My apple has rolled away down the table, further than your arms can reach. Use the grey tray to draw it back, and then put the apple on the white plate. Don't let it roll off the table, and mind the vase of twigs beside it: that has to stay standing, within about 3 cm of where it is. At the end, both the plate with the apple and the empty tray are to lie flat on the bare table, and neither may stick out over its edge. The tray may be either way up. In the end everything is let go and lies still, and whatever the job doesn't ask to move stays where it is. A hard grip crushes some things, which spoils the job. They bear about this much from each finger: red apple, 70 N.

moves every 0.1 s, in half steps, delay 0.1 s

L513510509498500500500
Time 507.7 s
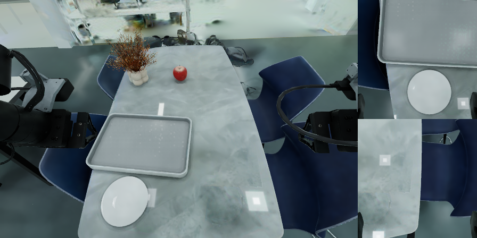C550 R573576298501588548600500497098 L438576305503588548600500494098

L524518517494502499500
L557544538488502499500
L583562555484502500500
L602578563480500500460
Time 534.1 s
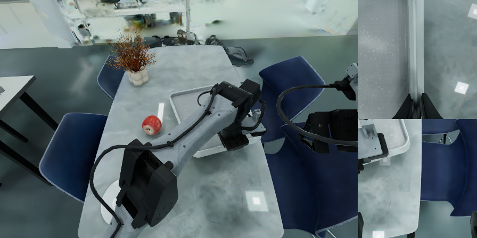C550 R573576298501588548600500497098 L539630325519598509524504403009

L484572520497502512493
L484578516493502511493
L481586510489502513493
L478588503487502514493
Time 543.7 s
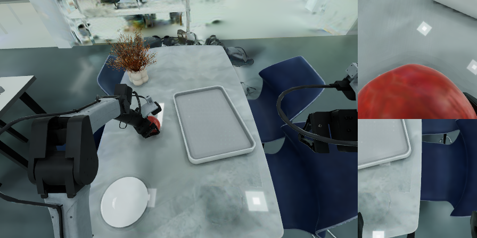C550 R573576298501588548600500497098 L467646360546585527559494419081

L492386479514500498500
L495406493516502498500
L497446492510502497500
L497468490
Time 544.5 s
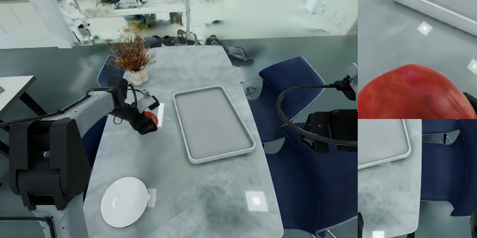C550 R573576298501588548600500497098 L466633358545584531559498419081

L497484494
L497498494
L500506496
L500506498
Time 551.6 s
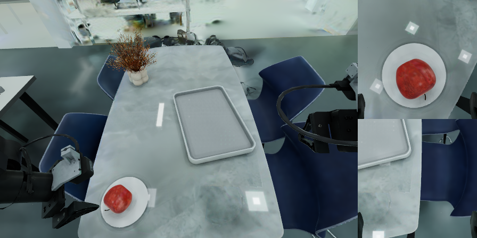C550 R573576298501588548600500497098 L441609285552582524544497410098

L496496498
hold
hold
hold
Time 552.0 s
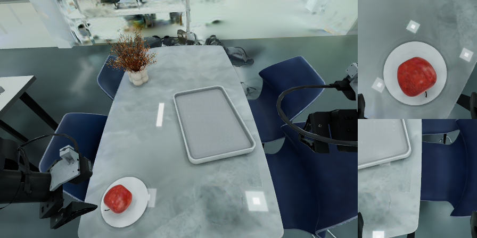C550 R573576298501588548600500497098 L441608285551582524544498410098

hold
hold
hold
hold
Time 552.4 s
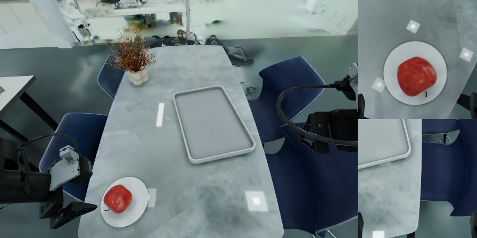C550 R573576298501588548600500497098 L441608285551582524544498410098

hold
hold
hold
hold
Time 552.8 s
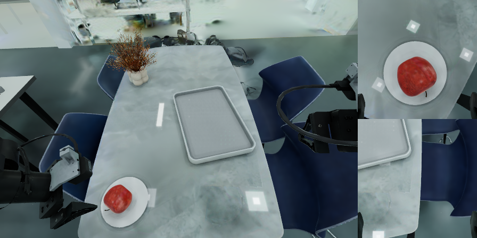C550 R573576298501588548600500497098 L441608285551582524544498410098

hold
hold
hold
hold
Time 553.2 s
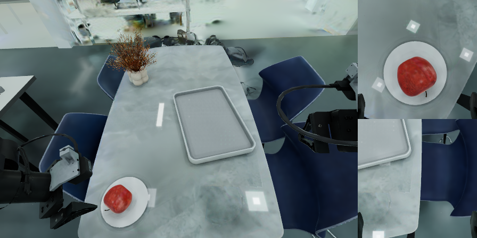C550 R573576298501588548600500497098 L441608285551582524544498410098

done
